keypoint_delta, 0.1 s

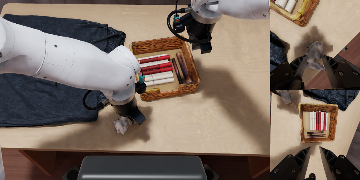R 155 667 513, -3 99 13, -18 -14 97, 21. L -32 807 345, 9 100 -4, 67 -8 -74, 38. Camera 851, -1 88 48, 100 1 0

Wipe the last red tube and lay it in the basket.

R500500500499499504501501496 L504506499463505532515497477
